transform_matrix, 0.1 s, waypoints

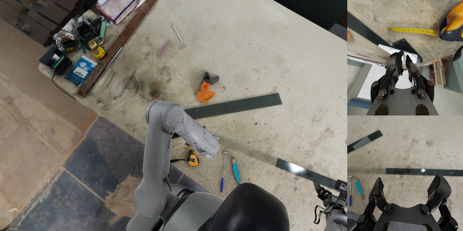R 458 -347 241, 77 21 -61, 25 -97 -1, 121. L 318 295 69, 11 45 -88, -95 -21 -23, 4. Camera 64 201 1413, 22 15 -96, 57 -82 0
right matrix: 0.587 0.254 0.769 0.458 0.148 -0.967 0.206 -0.347 0.796 -0.007 -0.606 0.241; gripper: 0.121
left matrix: 0.290 -0.951 0.109 0.318 -0.866 -0.212 0.454 0.295 -0.408 -0.226 -0.884 0.069; gripper: 0.004

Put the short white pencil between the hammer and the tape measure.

left matrix: 0.293 -0.951 0.101 0.307 -0.866 -0.219 0.449 0.260 -0.405 -0.219 -0.888 0.068; gripper: 0.000
